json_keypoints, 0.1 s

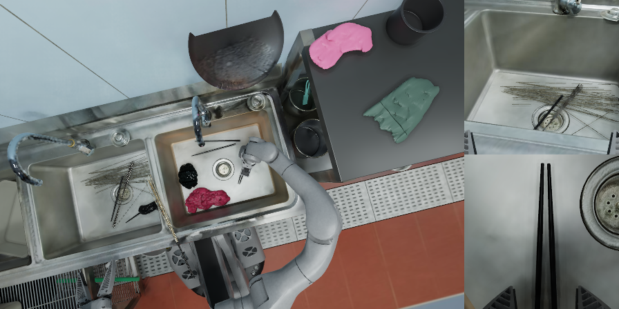R 457 -362 76, -1 1 -100, 62 79 0, 53. L 253 342 327, 80 1 -60, 3 -100 1, 119. Camera 412 -264 1249, 8 -3 -100, -35 -94 0
{"right": {"points": [458.9, -363.0, 196.1, 435.0, -390.7, 76.2, 479.9, -333.5, 76.1]}, "left": {"points": [156.7, 340.2, 398.7, 254.9, 272.5, 328.0, 251.1, 411.4, 326.1]}}

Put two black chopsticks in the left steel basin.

{"right": {"points": [457.4, -363.3, 195.7, 432.7, -391.2, 75.7, 478.2, -332.8, 75.6]}}
